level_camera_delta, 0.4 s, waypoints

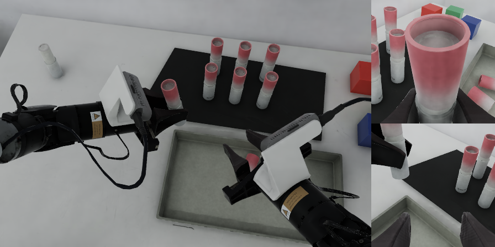R 88 529 244, -46 41 79, 85 -6 53, 38. L -17 545 320, 90 30 32, 37 -16 -91, 23. Camera 681, 0 88 47, 100 0 0

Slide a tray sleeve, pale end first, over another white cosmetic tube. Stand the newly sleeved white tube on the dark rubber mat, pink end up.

R555538503438537476501 L503526633505474514488
